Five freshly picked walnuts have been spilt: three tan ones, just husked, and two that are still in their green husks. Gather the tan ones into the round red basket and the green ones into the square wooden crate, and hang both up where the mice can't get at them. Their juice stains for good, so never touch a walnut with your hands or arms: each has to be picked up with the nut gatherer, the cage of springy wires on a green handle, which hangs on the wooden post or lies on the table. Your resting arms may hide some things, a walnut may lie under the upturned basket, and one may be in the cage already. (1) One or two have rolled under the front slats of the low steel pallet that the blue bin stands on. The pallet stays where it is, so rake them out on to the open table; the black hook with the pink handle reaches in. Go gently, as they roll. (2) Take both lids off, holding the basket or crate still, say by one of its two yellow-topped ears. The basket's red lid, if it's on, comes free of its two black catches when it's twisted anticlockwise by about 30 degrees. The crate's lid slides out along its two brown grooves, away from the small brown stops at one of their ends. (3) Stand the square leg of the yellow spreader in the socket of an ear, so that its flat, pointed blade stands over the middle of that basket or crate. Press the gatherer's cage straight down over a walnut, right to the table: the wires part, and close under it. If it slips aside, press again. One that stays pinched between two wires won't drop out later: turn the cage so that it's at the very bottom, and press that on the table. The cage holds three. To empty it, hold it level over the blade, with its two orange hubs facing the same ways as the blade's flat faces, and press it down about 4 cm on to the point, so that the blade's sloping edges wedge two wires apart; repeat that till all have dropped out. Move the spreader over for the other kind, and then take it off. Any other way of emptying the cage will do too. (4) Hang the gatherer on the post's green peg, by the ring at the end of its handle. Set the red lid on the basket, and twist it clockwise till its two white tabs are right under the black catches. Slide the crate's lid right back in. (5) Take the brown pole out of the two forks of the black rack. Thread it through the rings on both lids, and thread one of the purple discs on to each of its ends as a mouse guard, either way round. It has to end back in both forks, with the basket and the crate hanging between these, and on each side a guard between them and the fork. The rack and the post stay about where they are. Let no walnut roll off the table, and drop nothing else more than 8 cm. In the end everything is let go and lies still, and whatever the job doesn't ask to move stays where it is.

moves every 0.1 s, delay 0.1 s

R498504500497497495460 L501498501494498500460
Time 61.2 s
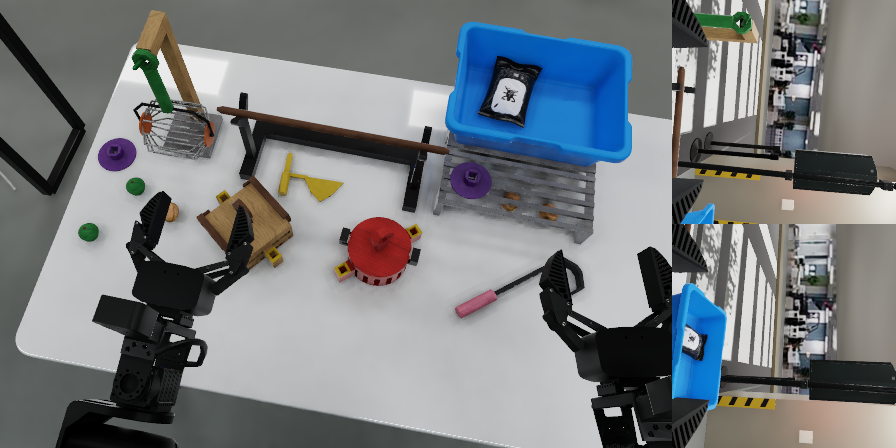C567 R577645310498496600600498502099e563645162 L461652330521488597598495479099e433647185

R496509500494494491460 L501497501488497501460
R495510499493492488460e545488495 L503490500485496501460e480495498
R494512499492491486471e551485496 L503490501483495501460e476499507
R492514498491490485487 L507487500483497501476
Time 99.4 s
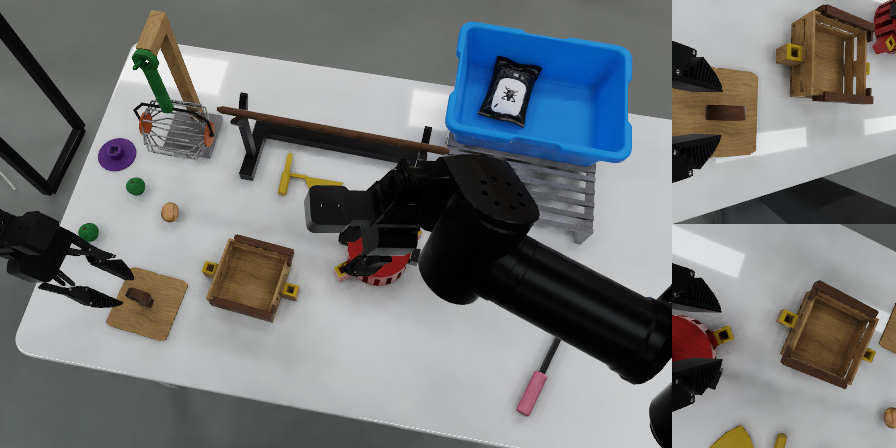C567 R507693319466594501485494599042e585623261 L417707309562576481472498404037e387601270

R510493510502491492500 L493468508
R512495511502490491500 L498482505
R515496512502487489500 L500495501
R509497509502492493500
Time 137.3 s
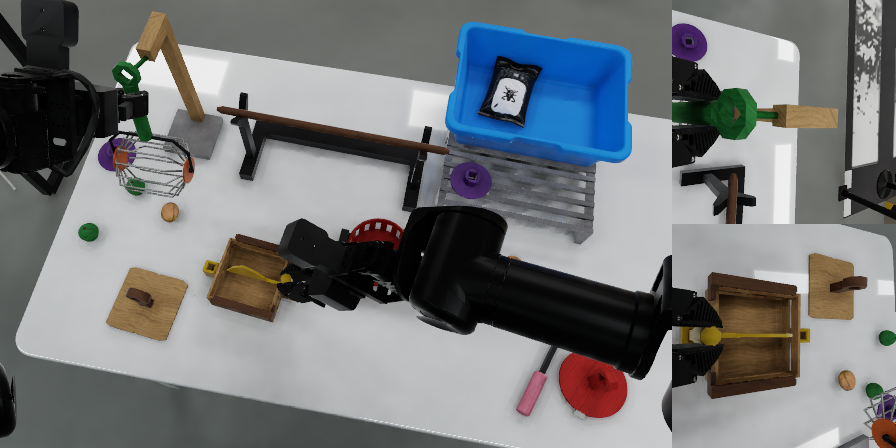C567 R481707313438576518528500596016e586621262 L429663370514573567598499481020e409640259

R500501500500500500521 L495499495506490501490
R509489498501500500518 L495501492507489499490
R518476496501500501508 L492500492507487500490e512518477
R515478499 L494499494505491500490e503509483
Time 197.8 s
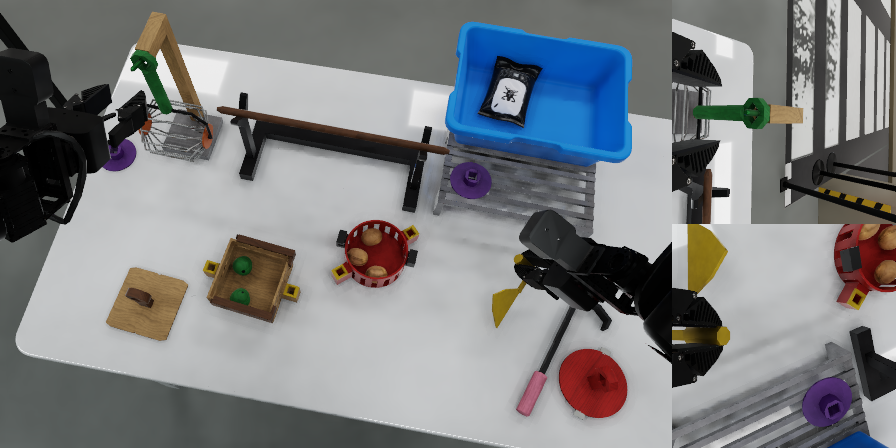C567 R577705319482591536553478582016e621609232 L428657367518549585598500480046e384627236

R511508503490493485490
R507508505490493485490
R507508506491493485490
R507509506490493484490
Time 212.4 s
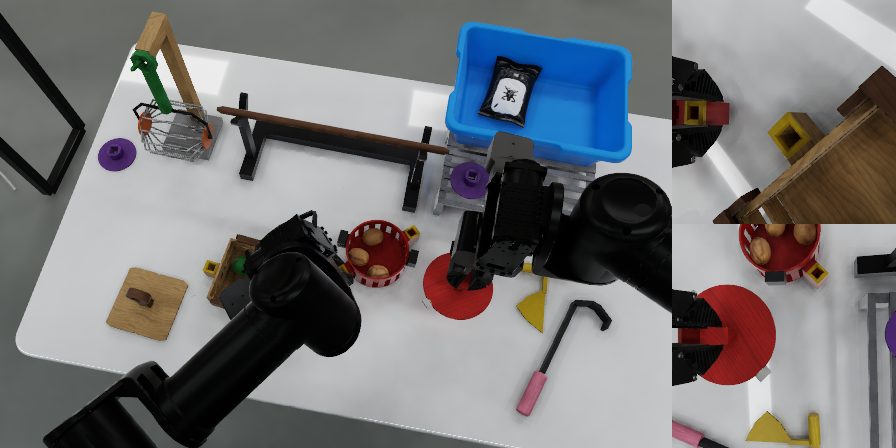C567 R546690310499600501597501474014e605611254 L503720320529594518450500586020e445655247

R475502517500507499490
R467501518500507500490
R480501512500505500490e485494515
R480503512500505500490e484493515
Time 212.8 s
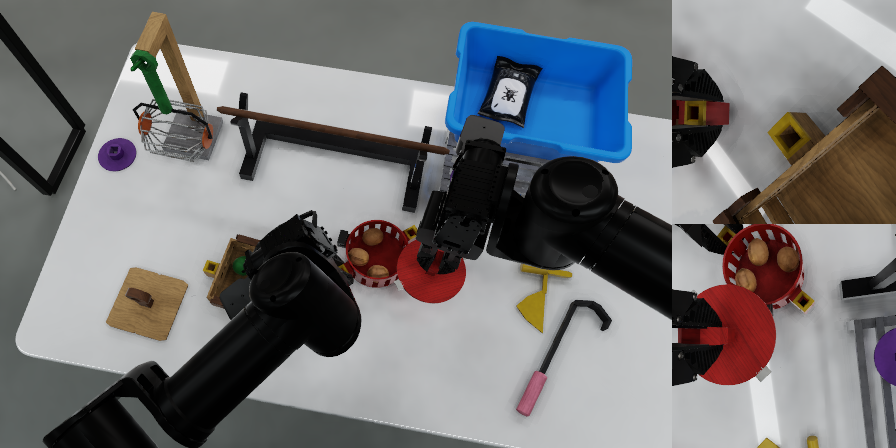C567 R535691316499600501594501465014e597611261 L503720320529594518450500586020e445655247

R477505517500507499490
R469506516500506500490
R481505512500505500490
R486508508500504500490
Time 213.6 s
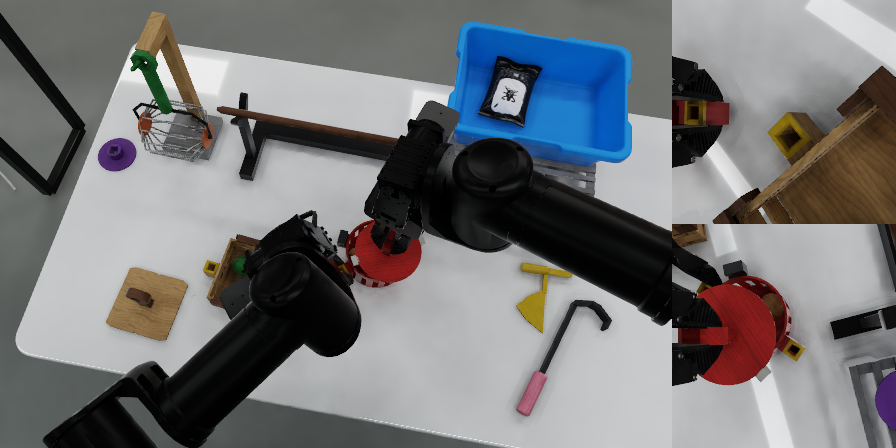C567 R521695326500600501589500453014e583610269 L503720320529594518450500586020e445655247

R493506504
R494506502499502500490
R494506502
R494506502500502500490
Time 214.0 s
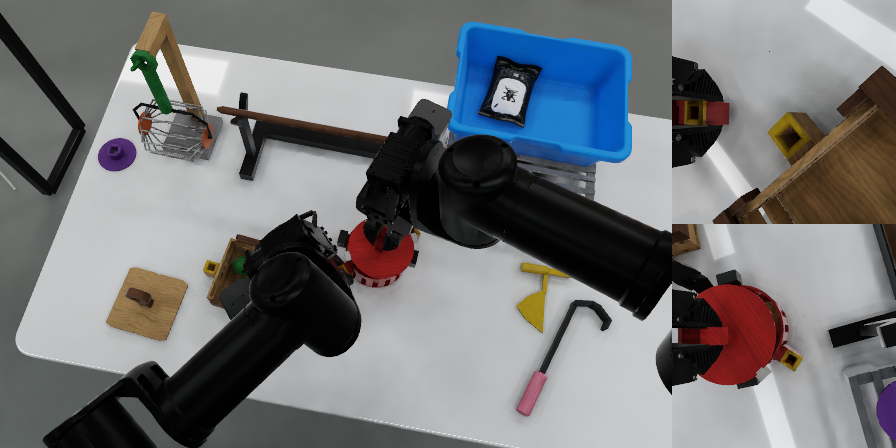C567 R519697327500600501587500451014e580611270 L503720320529594518450500586020e445655247

R494505502
R495504501
R497503500
R499502500
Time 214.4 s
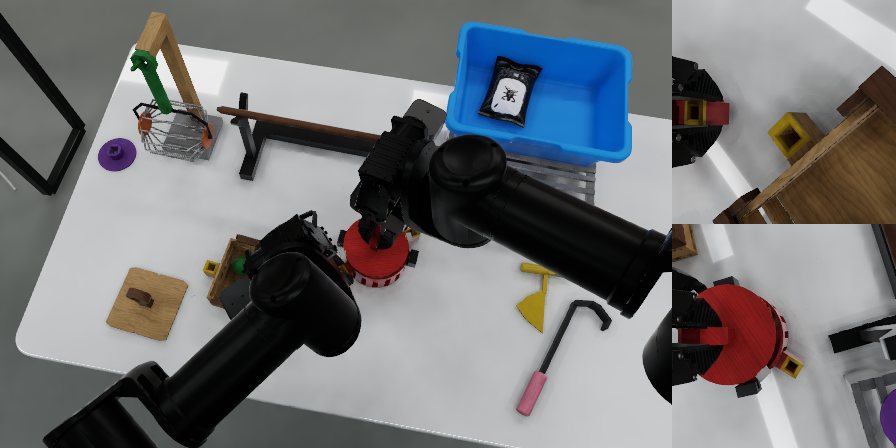C567 R517698328500600501587501450014e578611271 L503720320529594518450500586020e445655247

R499502500
R499502499
R499502499
hold
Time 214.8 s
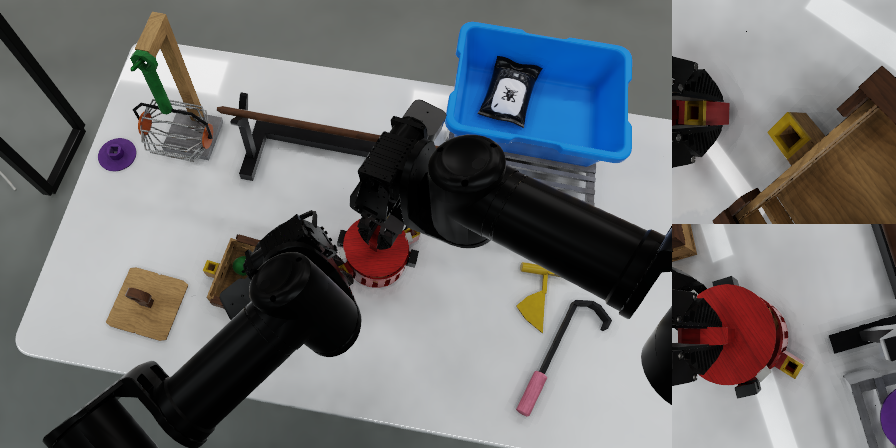C567 R517698328500600501587501450014e578611271 L503720320529594518450500586020e445655247

hold
hold
R501505501500501499490
R503509501
R503509501499501499490
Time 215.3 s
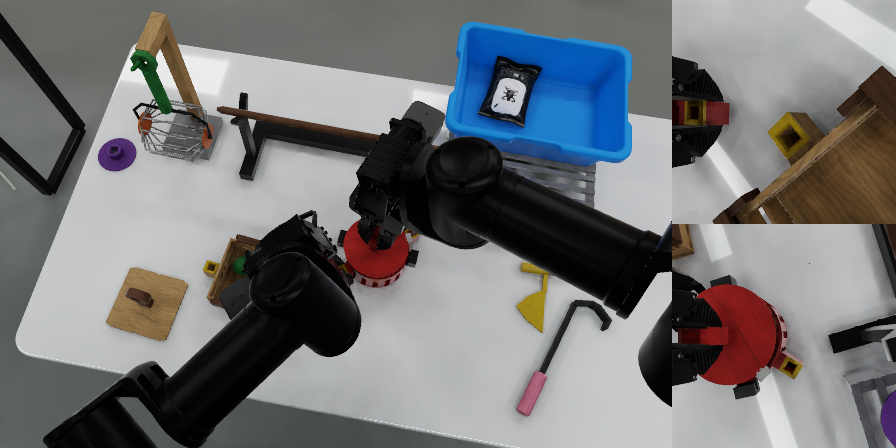C567 R518700328501600501586500450014e577612271 L503720320529594518450500586020e445655247

R503505501
R502506500
R503509499
R503512499
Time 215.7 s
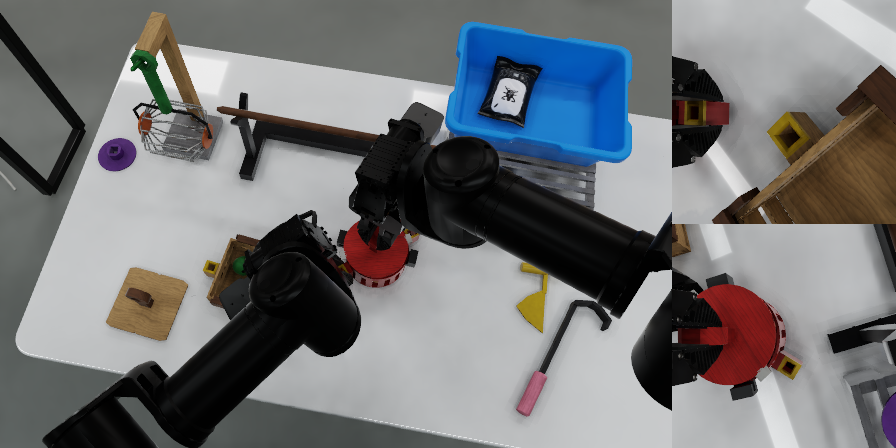C567 R517701329501600501586500449014e576612271 L502720320529594518450500586020e445655247

R503511498
R504512497500504499490
R503512496500507499490
R503511496499513499490
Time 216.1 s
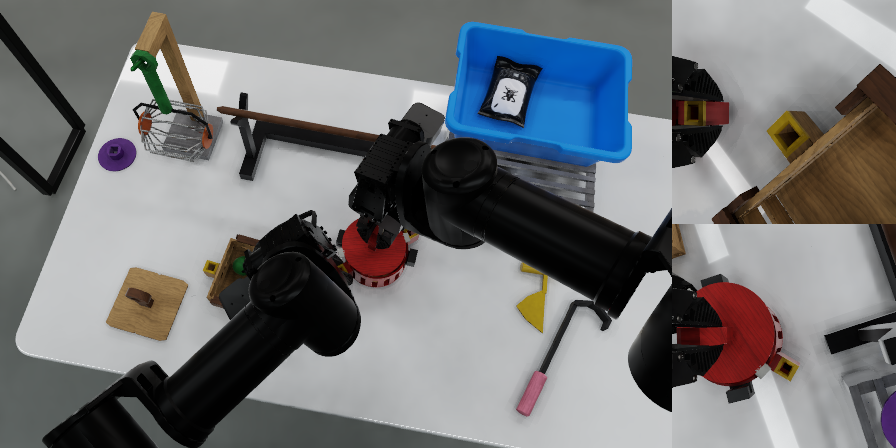C567 R517702330501600502584500445016e575613271 L502720320529594518450499586021e445655247

R502509496499517500490
R503509496499517500490
R503509496499516500490 L502500498
R503508497499515500490 L502500498
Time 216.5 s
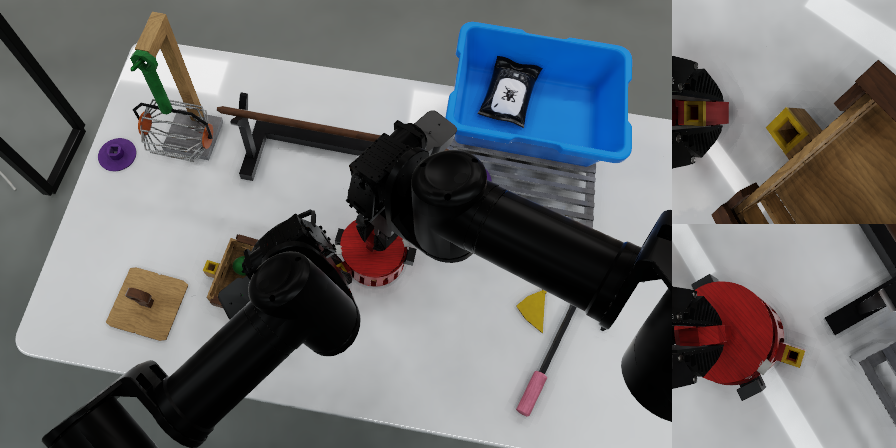C567 R517702330501600501569500428017e575616269 L502720320529594518449499586021e445655247

R503508496499514500490 L502500498
R503508496500514499490 L502500498
R502507495499513499490 L502500498
R499505495499512500493 L502500498
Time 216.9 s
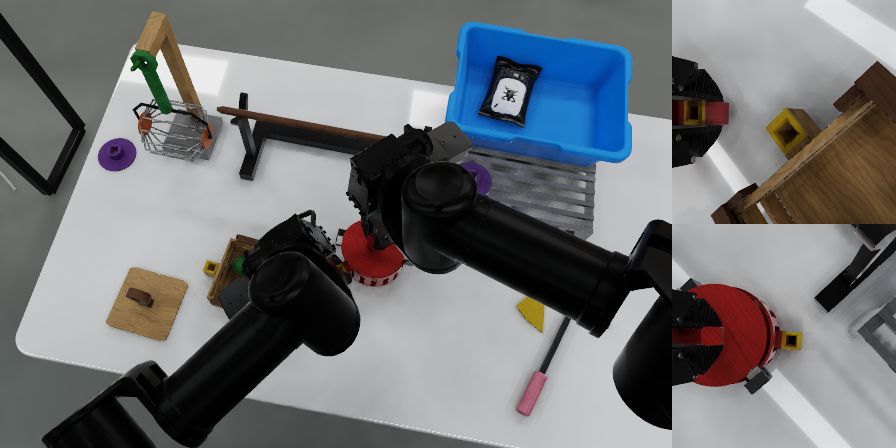C567 R518703330502600502553500415014e574618269 L502720320529594518449499586020e445655247

R499505494498512501493 L502500498
R499505493498505501493 L502500499
R499504494498498500490 L502500499
R499504494498497500490 L502500499
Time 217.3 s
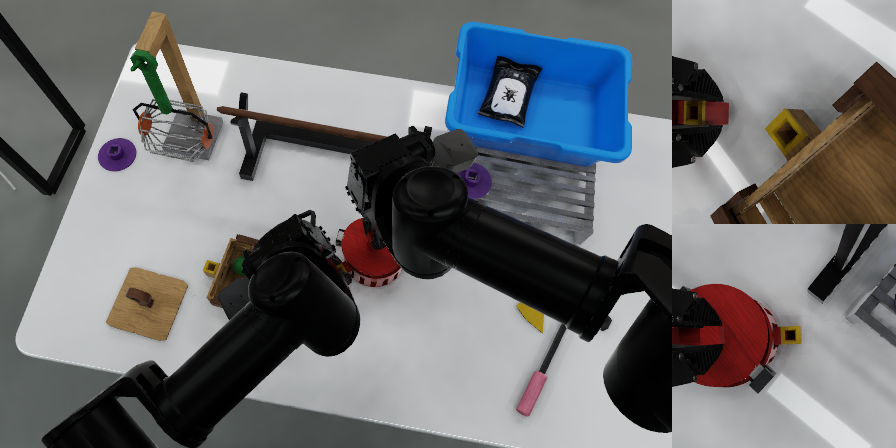C567 R518703331502600502546501411015e573619268 L502720320529594518449499586020e445655247

R499504494 L502500499
R499504494 L502500499
R499504494 L502500499
R499504494 L502500499
R499504494 L502500499
R499504494 L502500499
R499504494 L502500499
R500503494498494500490 L502500499
R500503495498489500490 L502500499
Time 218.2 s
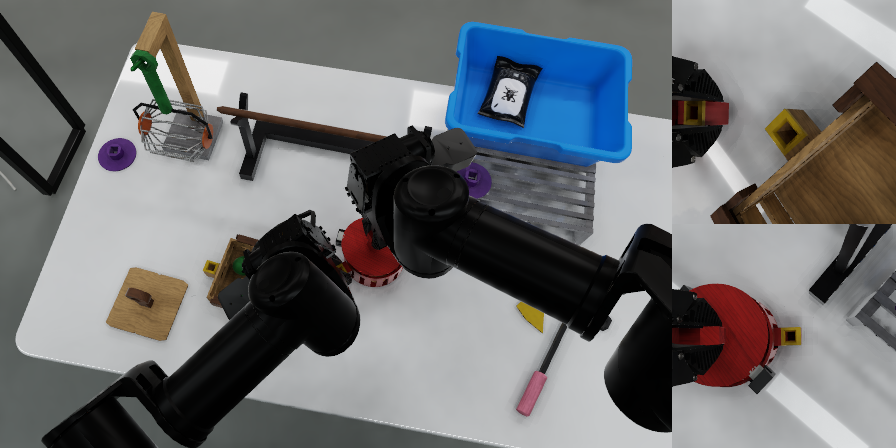C567 R518703331502600502549501413014e573618268 L502720320529594518449499586020e445655247

R500503495498486500490 L502500499
R501503495499484500490 L502500499
R501503495499483500490 L502500499
R501503496498483499490 L502499499
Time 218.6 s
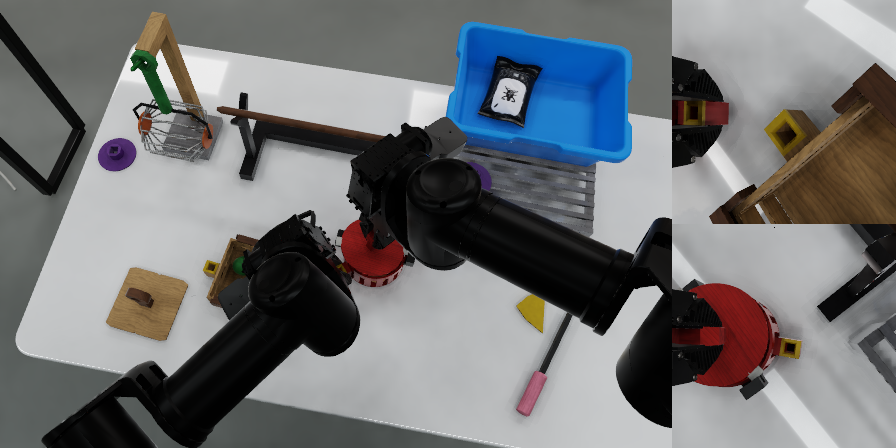C567 R518703330501600502568501426014e575616269 L502720320529594518449499586020e445655247

R502503496498483499490 L502499500
R502504496498483499490 L502499500
R502504495499486500490 L502499500
R501504495499488499490 L502499500
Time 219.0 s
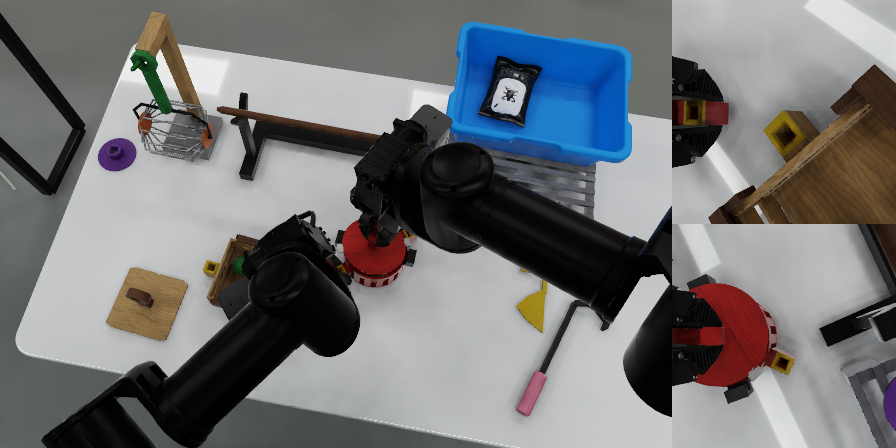C567 R518703330501600502583500444014e575613270 L502720319529594518449500586020e445655247

R500496496499493500490
R499489497
R501490500
R501494502
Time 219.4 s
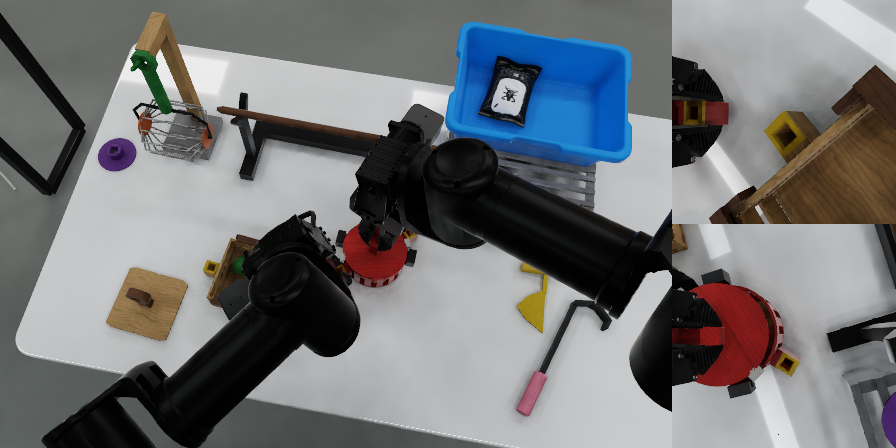C567 R518701329501600501586499449014e576612271 L502720319529594517449500586020e445655247

R501498500
R501498501
R502499501
R502499501
hold
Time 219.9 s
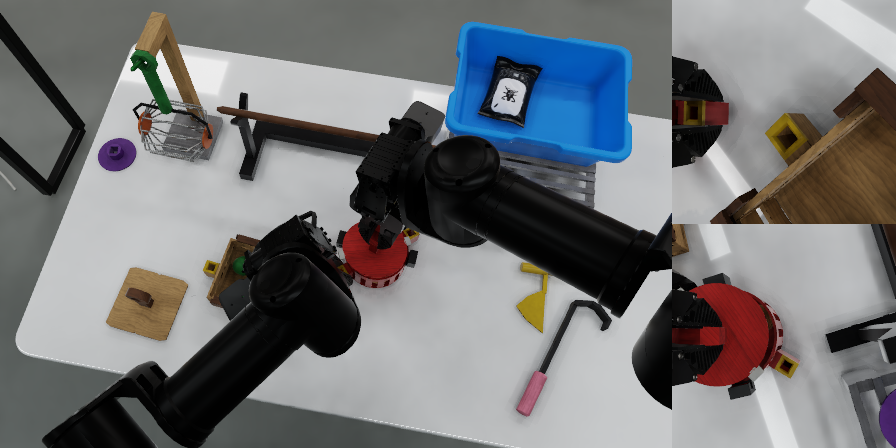C567 R518700329501600501586499449014e576612271 L502720319529594517450500586020e445655247

hold
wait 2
R500500500503500498490
R500500500505500496490
R499502498507500495490
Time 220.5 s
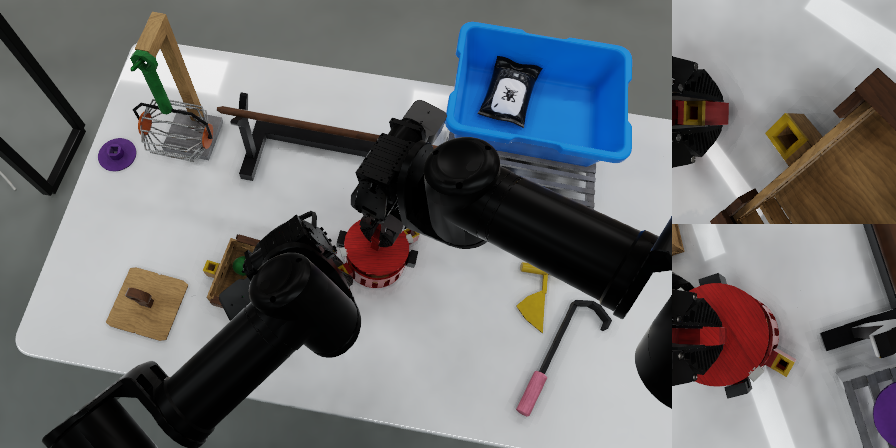C567 R519700330504600505586499449014e577612271 L502720319529594517450500586020e445655247

R500503498509500495490
R499503496505499497490
R498503496e500497501
hold
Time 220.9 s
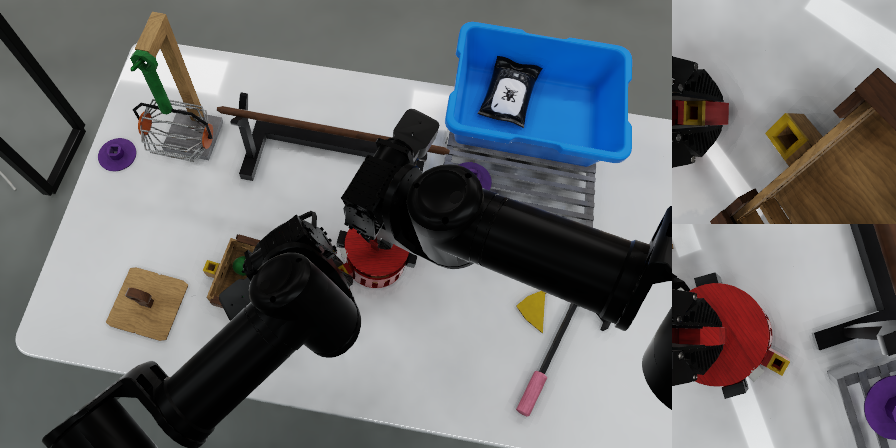C567 R519701329508599512586499448014e578612270 L502720319529594517450500586020e445655247

hold
hold
R498500499
hold
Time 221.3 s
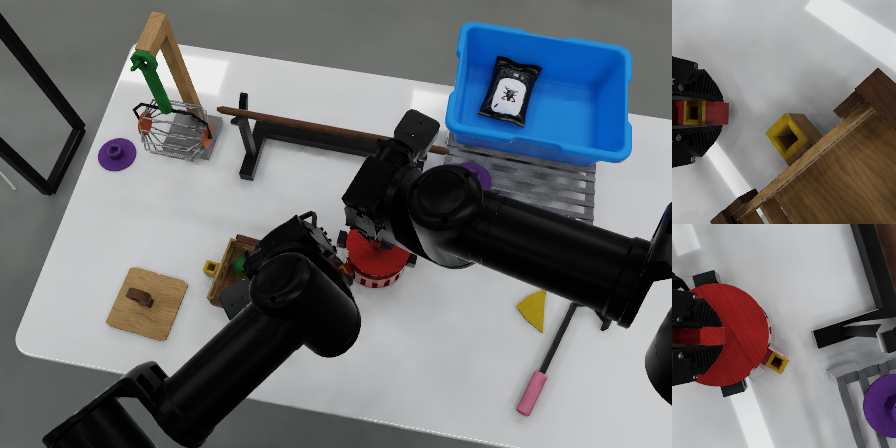C567 R519700329508599513586499449014e578612270 L502720319529594517450500586020e445655247

hold
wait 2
R499503500
R499506500
R500508499
